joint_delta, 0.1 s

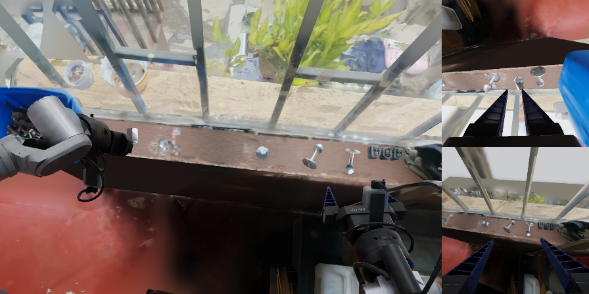R joints -17 -47 -27 -132 -60 90 -82, 436 -317 191, 78 21 -59, 28 -96 2, 103. L joints -117 80 -116 -101 -68 -53 52, 437 253 100, 15 -11 -98, 0 99 -11, 33. Camera 240 -55 1071, 25 6 -97, 22 -97 0

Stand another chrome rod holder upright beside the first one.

L527402527616483380400501
